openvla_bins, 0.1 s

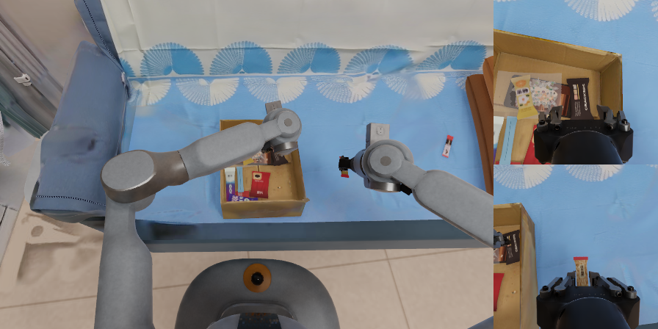R 299 4 872, 4 3 100, 99 10 -4, 23. L 103 -53 980, 7 11 99, 98 -19 -5, 62. Camera 966, -2 -41 -91

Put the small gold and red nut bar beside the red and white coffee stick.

150 128 131 129 132 133 43 127 128 128 128 128 128 157
